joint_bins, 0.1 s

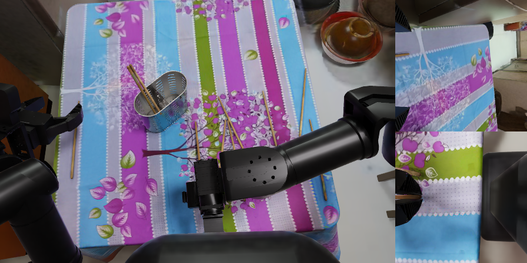R joints -73 -31 107 -132 31 14 83, 203 -11 31, -2 1 -100, -2 100 1, 5. L joints -1 8 15 -133 -34 71 -64, 469 319 117, 76 -25 -60, -29 -96 4, 94. Camera 151 10 769, 30 -3 -95, -9 -100 0

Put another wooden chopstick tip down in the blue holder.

125 123 114 126 113 130 128 0 128 128 128 128 128 128 128 255
